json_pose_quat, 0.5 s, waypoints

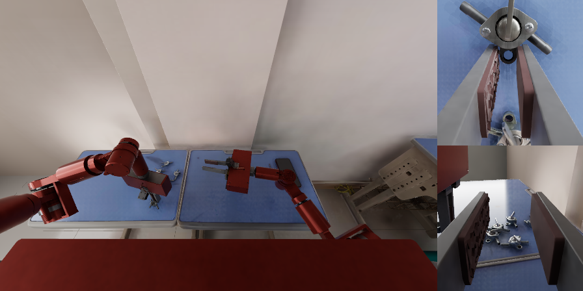R 447 46 148, 21 97 -7, 98 -21 0, 26. L 362 260 24, -10 2 -100, 27 96 0, 11. Base. Head 0 48. Camera 111 -2 637, 67 0 -74, 0 -100 0
{"right": {"position": [0.447, 0.046, 0.148], "rotation": [0.428, -0.570, -0.458, -0.531], "gripper": 0.026}, "left": {"position": [0.362, 0.260, 0.024], "rotation": [0.049, -0.135, -0.990, -0.005], "gripper": 0.011}, "base": [0.000, 0.000, 0.000], "head": [0.000, 0.837]}

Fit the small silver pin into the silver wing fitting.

{"right": {"position": [0.448, 0.046, 0.148], "rotation": [0.428, -0.570, -0.459, -0.531]}, "left": {"position": [0.362, 0.263, 0.014], "rotation": [0.049, -0.134, -0.990, -0.007], "gripper": 0.000}, "head": [0.000, 0.835]}
